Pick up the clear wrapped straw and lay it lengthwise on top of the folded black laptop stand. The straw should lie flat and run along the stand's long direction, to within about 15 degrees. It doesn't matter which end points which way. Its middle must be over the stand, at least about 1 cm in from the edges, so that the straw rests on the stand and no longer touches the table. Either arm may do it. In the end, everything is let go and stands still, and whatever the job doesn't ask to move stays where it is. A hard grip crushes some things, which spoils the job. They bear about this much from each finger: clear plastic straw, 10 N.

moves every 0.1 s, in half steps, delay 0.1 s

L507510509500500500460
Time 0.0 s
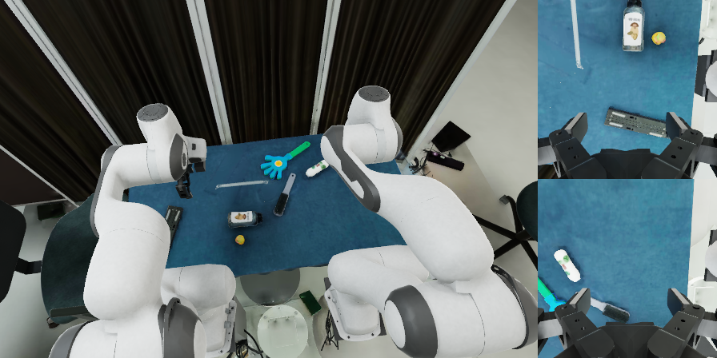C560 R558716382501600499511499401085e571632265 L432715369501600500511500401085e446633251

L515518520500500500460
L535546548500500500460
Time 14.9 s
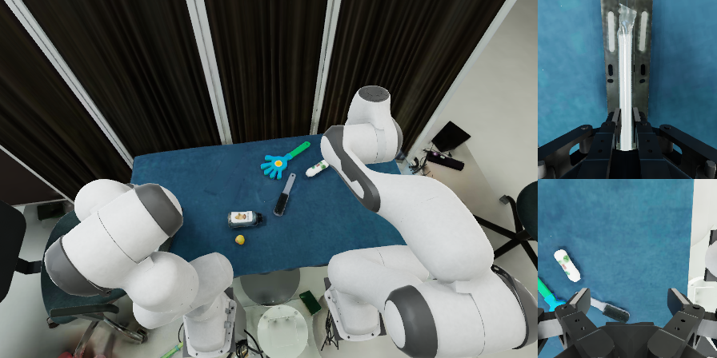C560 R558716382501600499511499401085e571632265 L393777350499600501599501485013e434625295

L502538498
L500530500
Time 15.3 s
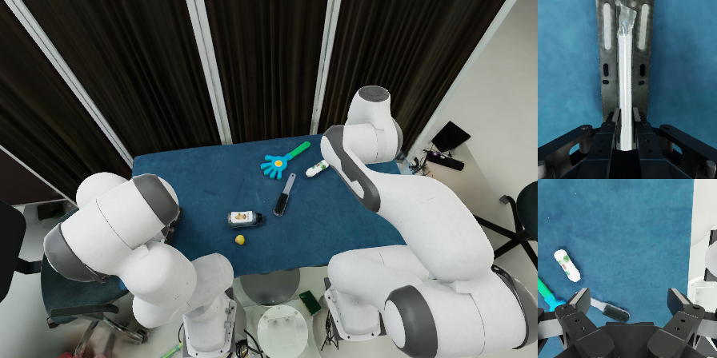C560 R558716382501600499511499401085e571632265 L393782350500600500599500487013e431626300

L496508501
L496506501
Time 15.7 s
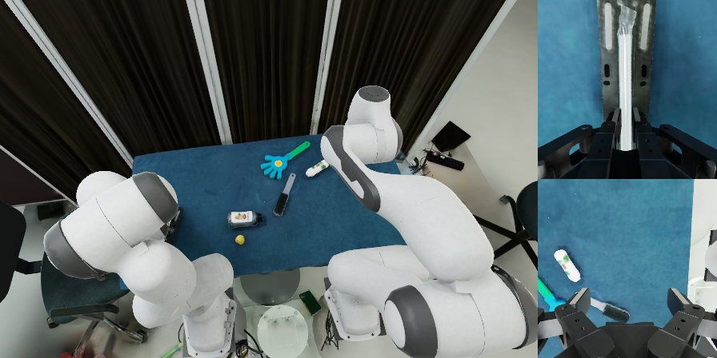C560 R558716382501600499511499401085e571632265 L393782350500600500599500487013e431626301

L498506500
L498506500
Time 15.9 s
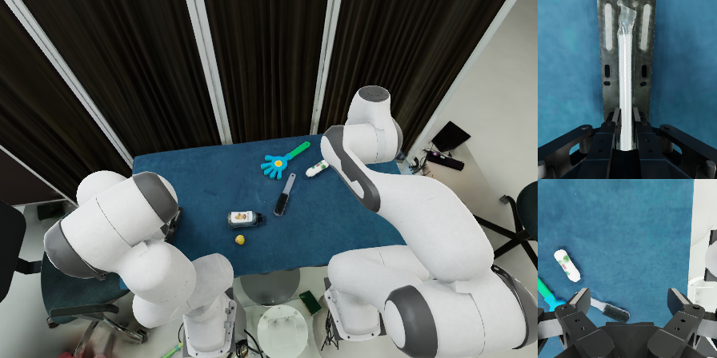C560 R558716382501600499511499401085e571632265 L393782350500600500599500486013e431626301

L500504500
hold
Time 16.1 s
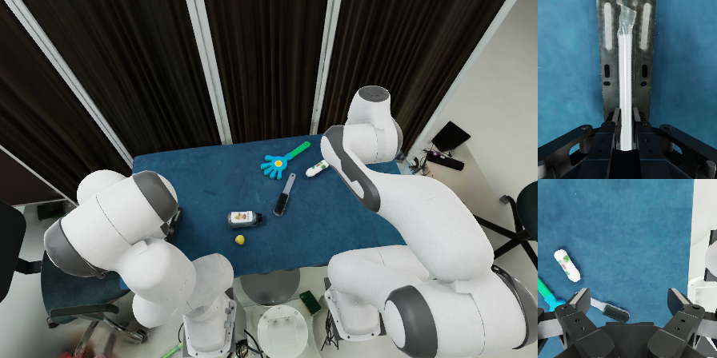C560 R558716382501600499511499401085e571632265 L393783350500600500599500486013e430626302

hold
hold
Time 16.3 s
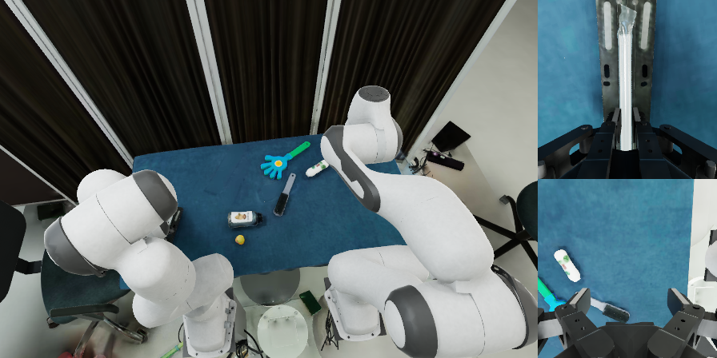C560 R558716382501600499511499401085e571632265 L393783350500600500599500486013e430626302

hold
hold
L500498500500500500517
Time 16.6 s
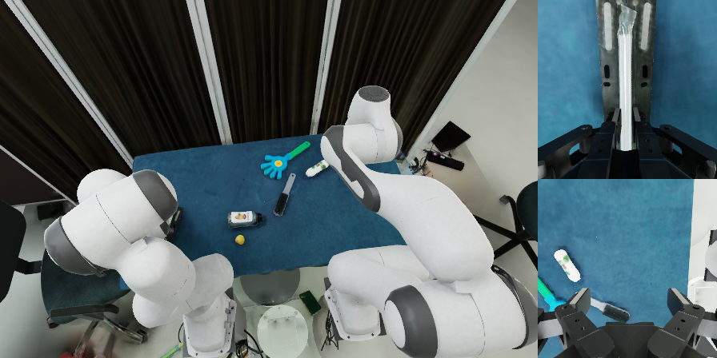C560 R558716382501600499511499401085e571632265 L393783350500600500599500485013e430626303

L500498500500500500517
L500490500500500500516
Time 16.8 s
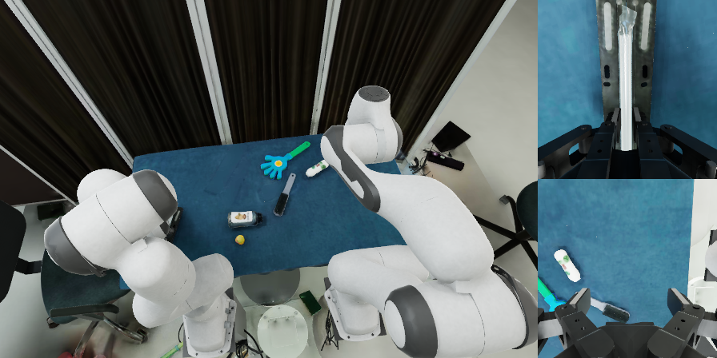C560 R558716382501600499511499401085e571632265 L393783350500600500599500485020e430626303

L500482500500500500505
L500456498
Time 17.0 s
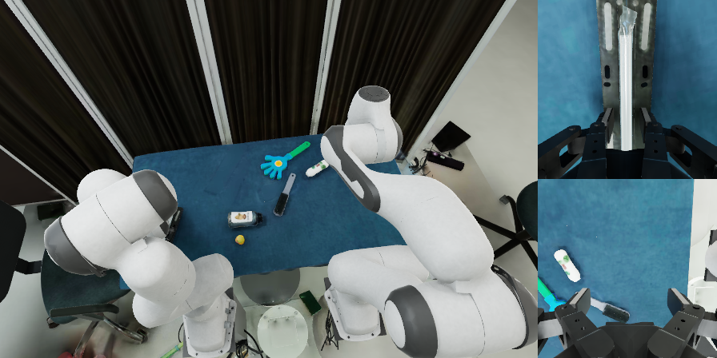C560 R558716382501600499511499401085e571632265 L393783350500600500599500485030e430626303

L502432498
L503400496
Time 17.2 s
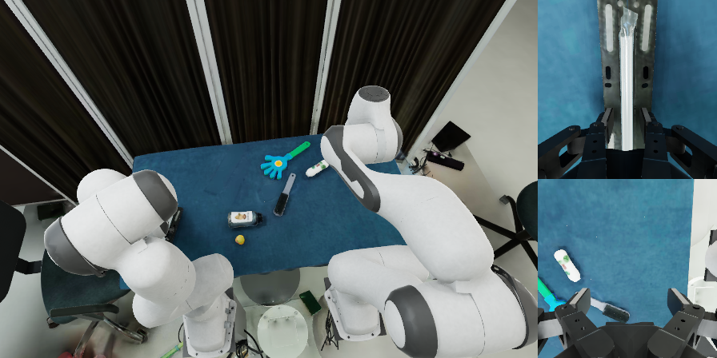C560 R558716382501600499511499401085e571632265 L393783351500600500599500485030e430626302

L501374494
L500362490503496505500
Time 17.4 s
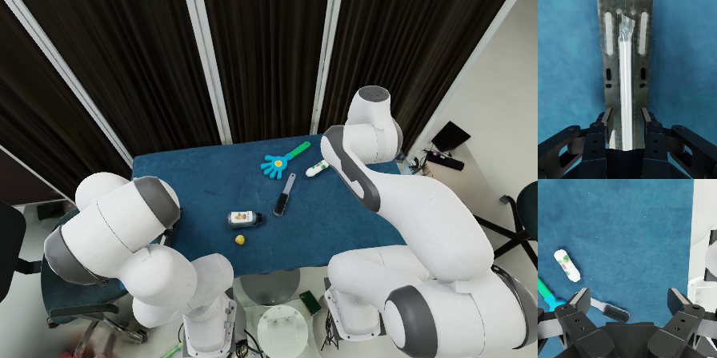C560 R558716382501600499511499401085e571632265 L393777352502600499599498484030e433625296

L500360486503496505500
L503386482503496507500
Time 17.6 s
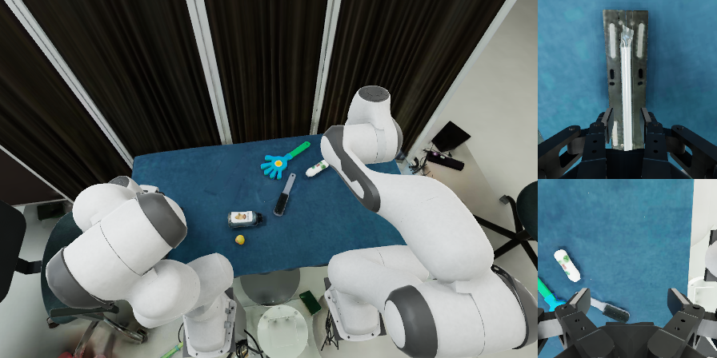C560 R558716382501600499511499401085e571632265 L393769353503600499599497484030e438624287

L501412480501496508500
L501448478499496508500
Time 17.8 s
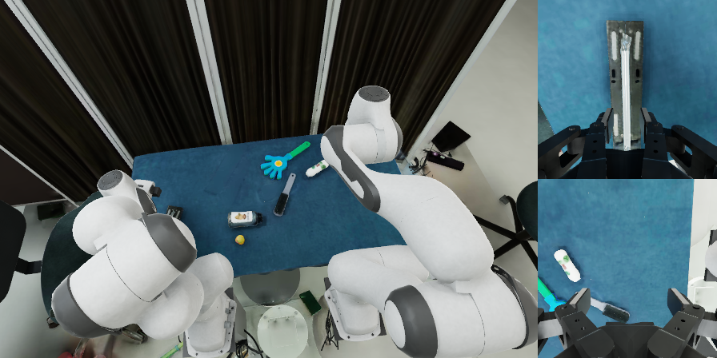C560 R558716382501600499511499401085e571632265 L393760353503600501599497484030e443625278

L500472476497496508500
L498488475495496507500
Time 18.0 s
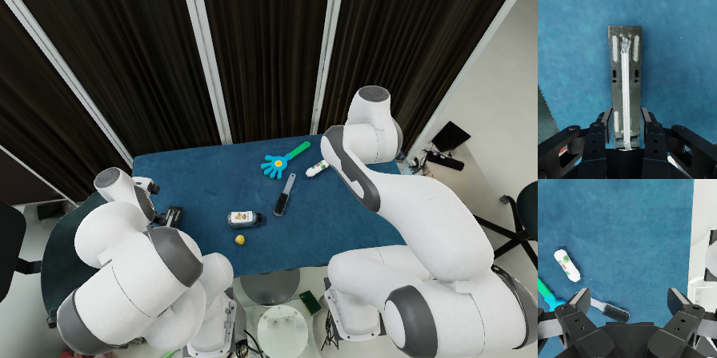C560 R558716382501600499511499401085e571632265 L393757353503600503599498484030e446625273

L498492475495496507500
L498492475495496507500
